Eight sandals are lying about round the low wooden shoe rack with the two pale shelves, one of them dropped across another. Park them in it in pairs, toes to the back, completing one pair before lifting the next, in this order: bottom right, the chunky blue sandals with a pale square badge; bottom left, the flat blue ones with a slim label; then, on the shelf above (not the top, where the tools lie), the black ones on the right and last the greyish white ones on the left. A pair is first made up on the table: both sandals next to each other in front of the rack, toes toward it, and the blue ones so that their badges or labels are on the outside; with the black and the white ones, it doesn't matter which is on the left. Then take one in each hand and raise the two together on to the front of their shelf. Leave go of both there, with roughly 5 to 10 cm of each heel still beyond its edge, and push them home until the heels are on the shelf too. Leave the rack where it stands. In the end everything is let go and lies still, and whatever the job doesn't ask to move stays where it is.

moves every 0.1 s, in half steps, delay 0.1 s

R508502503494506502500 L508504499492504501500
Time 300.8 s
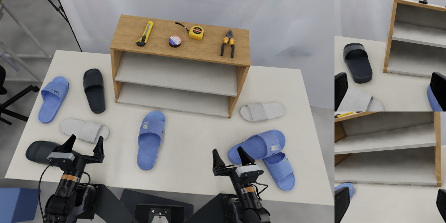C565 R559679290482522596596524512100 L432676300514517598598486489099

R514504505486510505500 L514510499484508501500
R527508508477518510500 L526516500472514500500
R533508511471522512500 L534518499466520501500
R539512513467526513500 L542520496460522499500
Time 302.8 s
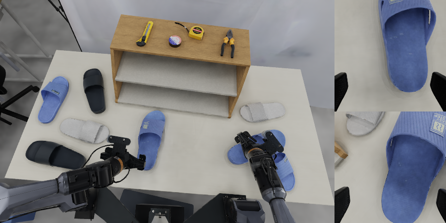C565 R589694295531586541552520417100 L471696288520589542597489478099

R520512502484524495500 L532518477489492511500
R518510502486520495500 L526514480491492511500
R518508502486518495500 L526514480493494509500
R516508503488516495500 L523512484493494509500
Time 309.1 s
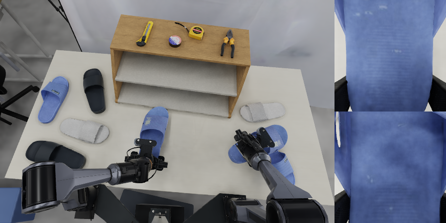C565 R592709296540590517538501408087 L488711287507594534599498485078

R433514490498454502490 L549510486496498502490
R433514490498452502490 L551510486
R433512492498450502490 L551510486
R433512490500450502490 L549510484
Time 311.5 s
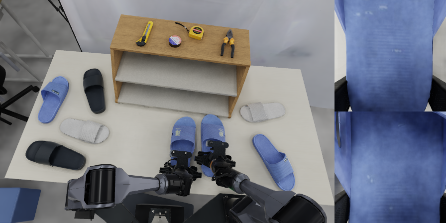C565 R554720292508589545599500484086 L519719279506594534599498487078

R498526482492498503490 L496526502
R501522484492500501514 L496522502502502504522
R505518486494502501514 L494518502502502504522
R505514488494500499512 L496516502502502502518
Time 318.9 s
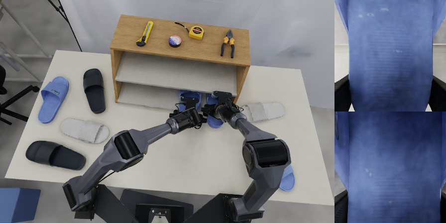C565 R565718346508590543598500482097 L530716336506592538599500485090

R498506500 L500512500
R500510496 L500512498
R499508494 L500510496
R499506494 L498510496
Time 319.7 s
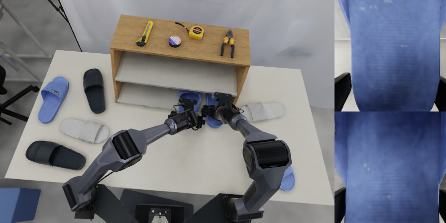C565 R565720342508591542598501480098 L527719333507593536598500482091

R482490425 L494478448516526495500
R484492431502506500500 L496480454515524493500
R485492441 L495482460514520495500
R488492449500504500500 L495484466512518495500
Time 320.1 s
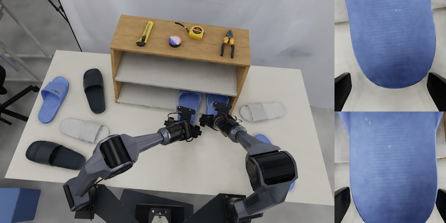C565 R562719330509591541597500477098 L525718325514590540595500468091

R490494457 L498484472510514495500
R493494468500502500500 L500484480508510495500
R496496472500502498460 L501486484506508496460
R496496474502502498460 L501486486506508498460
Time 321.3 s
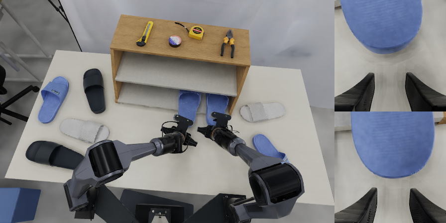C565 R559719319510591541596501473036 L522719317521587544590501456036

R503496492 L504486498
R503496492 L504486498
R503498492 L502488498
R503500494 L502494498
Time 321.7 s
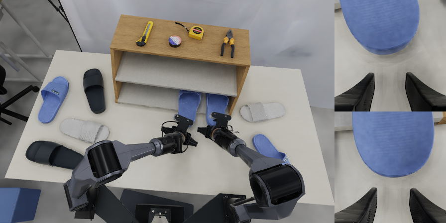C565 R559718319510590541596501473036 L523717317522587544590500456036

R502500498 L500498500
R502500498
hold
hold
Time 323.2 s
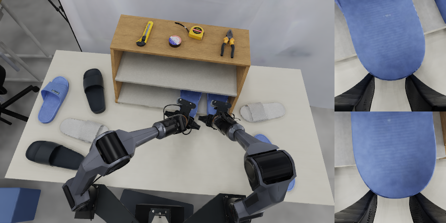C565 R562718334512591540596499473036 L527715338524586545590498456036

R506500548 L498508550
R506500542 L498508544500500504500
R506500542 L500508542
R505498538 L497508536
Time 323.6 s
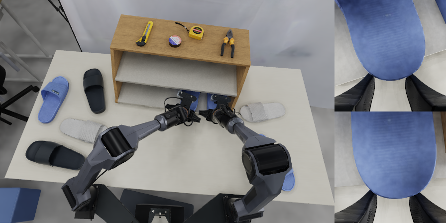C565 R563718340512591539596499473036 L528715345523586546589500455036

R505498534 L497508530
R503498530 L496508528
R503500530 L496508526
R503500530 L496508526
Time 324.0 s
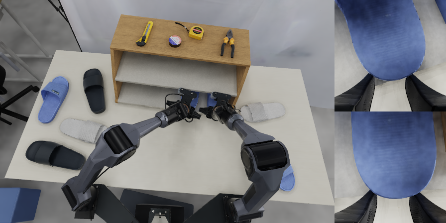C565 R563718342512591539596499473036 L529715348523586546589500455036

R504500530 L496508526
R504498526 L496508522
R504498520 L493508517
R502498518 L493510513
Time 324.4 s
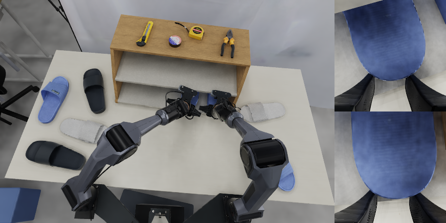C565 R564718344512591539596499473036 L529715350523586546589500455036

R501498516 L495510510
R501500516 L495508508
R501498516 L495510508
R501498514 L495508508
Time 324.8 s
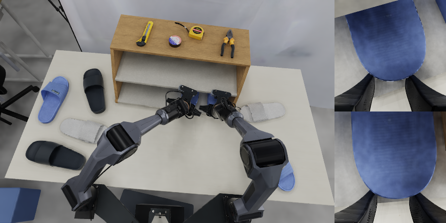C565 R564718345512591539596499473036 L529715351523586546589500455036

R501498510 L495508506
R499500506 L494506502
R498500504 L496504500
R498500504 L496504500
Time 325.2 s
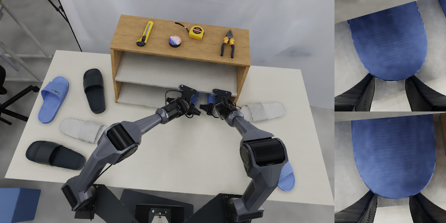C565 R564718346511591539596500473036 L529716352523586546589500455036

L498502500
L498502498
hold
hold
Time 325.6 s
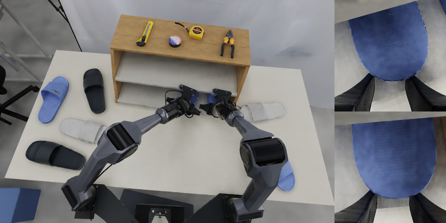C565 R564718346511591540596500473036 L529716352523586546589500455036

R496494476 L496496474
R492490453 L492492451
R495486436498496498500 L478484432496500500500
R500486430492494495500 L474468428494502497500
R509488443487490493500 L461460445494502495500
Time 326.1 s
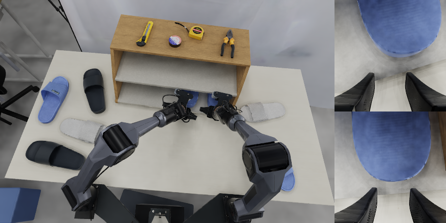C565 R563716341511591541596501473036 L523718345518589542590502457036

R518492454485488491500 L447462464494502495500
R526494456481488490500 L436468475492502495500
R523498462483494491500 L455474490496502494500
R525498464483494491500 L453476496498500494500
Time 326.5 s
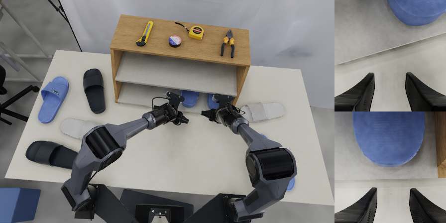C565 R565715337511592538598496480036 L512715339517591537591500458036

R525496468485494493500 L448474500498500496500
R529492467485492493500 L436474499496500496500
R524492472487494493500 L452476500
R524492474487494493500 L448478502498500496500
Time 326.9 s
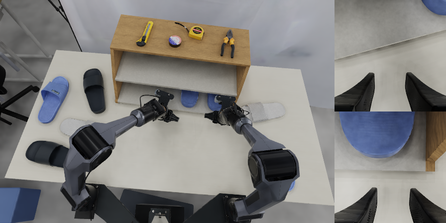C565 R569714334513594533598492484036 L501713340516593534592499460036

R526490474487494493500 L442478503
R528488476485494493500 L432476504500500498500
R522488478488494495500 L448478504
R522488476488494495540 L448478506502500496540
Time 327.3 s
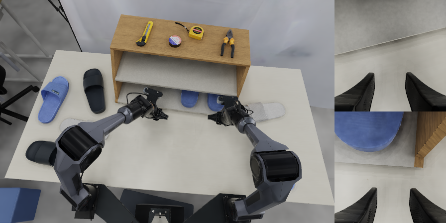C565 R573714332514595528599488489036 L489712341514594531592499462036

R524488476488494495540 L440480507500500498540
R528488474488494495540 L430480508500498498540
R522490476490494497530 L448480506500500498529
R522490476490494497517 L446482505500500498517
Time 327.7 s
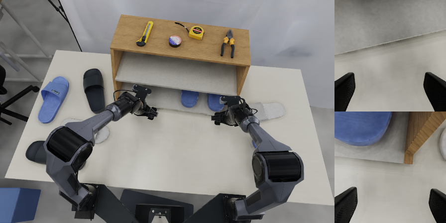C565 R576713330515596525599486493088 L477710343513595530593498464088

R522488476488494495506 L438482503500500498505
R526486476486494495500 L428482504500498498500
R520488478488494497500 L444484503
R522490476488494497500 L444484503502498500500
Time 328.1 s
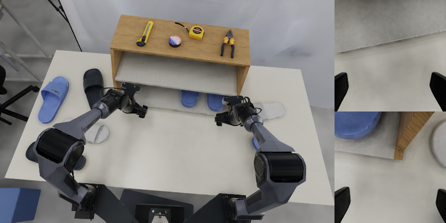C565 R581711329517596521599484498098 L464709344512595528594498466098

R524490476488494497500 L438484503
R526488474486492495500 L428482506500498500500
R520490476488494497500 L444484505
R520490476488494497500 L446484503
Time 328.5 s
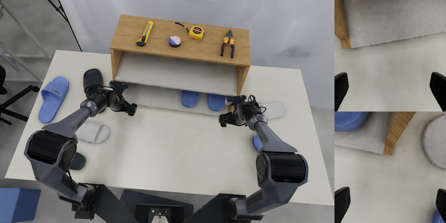C565 R584711327517597518598482503098 L452708346511596527595498468098

R522490476488494497500 L440482505504500498500
R526488474486494495500 L428482506504498500500
R518490476488494497500 L444484505
R520490474488494497500 L444484505502498500500
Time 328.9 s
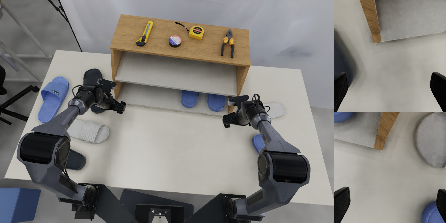C565 R588710326518597515598481507098 L442707347510596528595498470098

R524492474486492497500 L440484505
R528490474486492497500 L428482508504498500500
R520490476488494497500 L447480510
R520492474486494497500 L447478510506498499500
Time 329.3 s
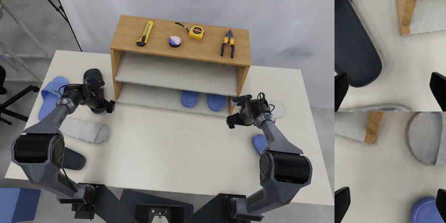C565 R592708325519597512597479511098 L430707347509596527596498472098

R522492474486494497500 L439478513506498499500
R526492472484492495500 L427478514506498499500
R520496474486494497500 L445482511506500499500
R522496474486492497500 L447486510506500499500
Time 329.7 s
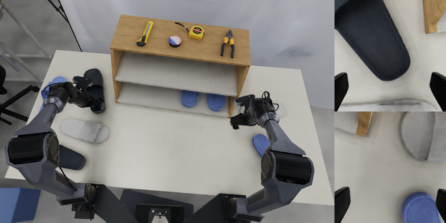C565 R595707324520598510596479515098 L418704349509595529597499475098

R524496474484492497500 L441490509
R528496472482492496500 L429490512504498498500
R522498472484494497500 L445492511
R522498472484494497500 L445492511504498500500
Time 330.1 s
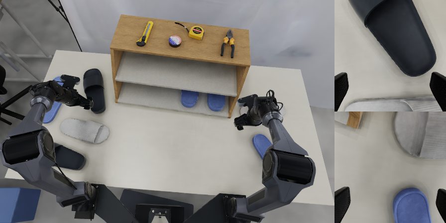C565 R599706323521598507595478520098 L407703350508595530597499477098

R524496472484492497500 L441490511506500499500
R528494472482490496500 L429488512506500499500
R520496472484492497500 L445490509
R520498472484494497500 L445490509506500499500
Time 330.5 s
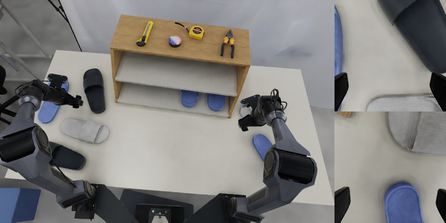C565 R603705321522597503594478525098 L395702351508594532598499478098

R524496472484494497500 L441492509506498499500
R528496472482492498500 L429490512508498499500
R522496472484494497500 L445490511506498499500
R520496472484492497500 L447490510506500499500
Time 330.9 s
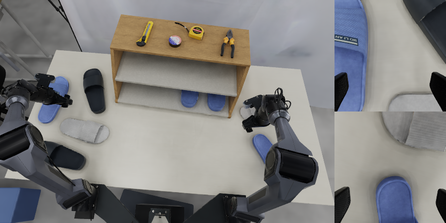C565 R607704320524597500593477530098 L381702351507593535598500481098

R520496472484494497500 L449490510506500498500
R520496474484494497500 L449490512506502499500
R518498474486494499500 L455490510506500499500
R510498477488496499500 L475492508
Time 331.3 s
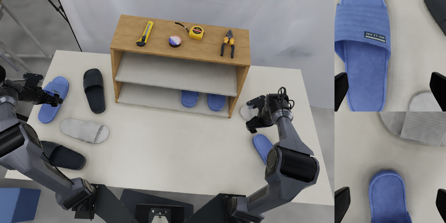C565 R610703318525597497591477535098 L371701352506593537598500482098

R508500477488496499500 L483494509
R506498477488498499500 L485494509506502498500
R506498477488498499500 L485492509
R506500477488498501500 L487492509
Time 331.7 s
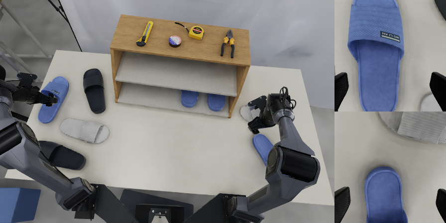C565 R612702318526597496590477537098 L368701352506592538598501482098

R506500479488498501500 L489492509504500500500
R506500479488498501500 L491492509
R504500480490500499500 L491494509
R502500478490500499500 L493492511
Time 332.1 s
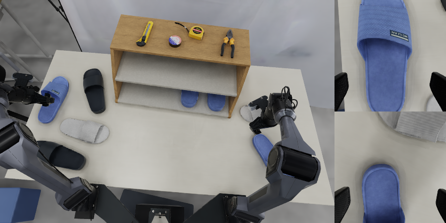C565 R613702318526597495590478538099 L364701352506592539599501483098

R502500478490500499500 L497494510
R500500480490500501500 L503494510
R498500480490500501500 L507494507
R498502480490500501500 L509494507
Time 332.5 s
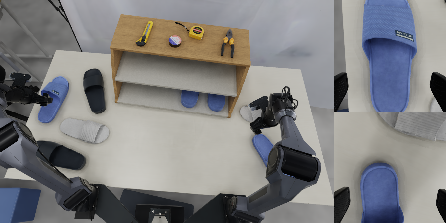C565 R614702317526596495589478539099 L363701353506592539599501483098

R498502480490502501500 L509494507
R499502484492502501500 L507494507
R499502490 L504494506
R499500494 L502496504
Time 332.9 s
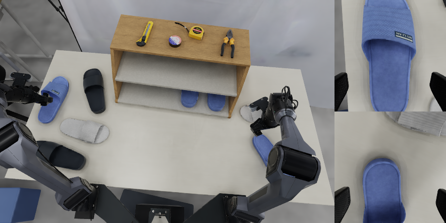C565 R613702315526596491590479539099 L363700353506591540599500483098

L502496504
L502498502
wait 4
R503522494494500502500
R505544488487498507500
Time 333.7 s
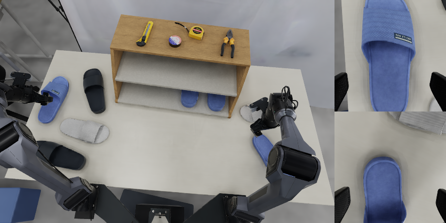C565 R613702315526596490590480539099 L363700353506591540599501483098

R508568477479498510500
R508582471475498514500
R504562478483498511500
R504558480485498511500
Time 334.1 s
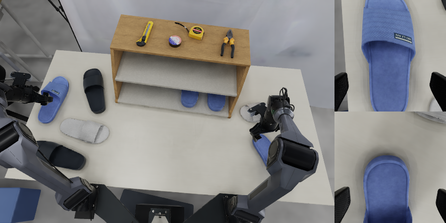C565 R615713310521595478590490541099 L363700353506591540599501483098

R503558484487500511500
R503558486489500509500
R501552488491500509500
R500532496497500506500
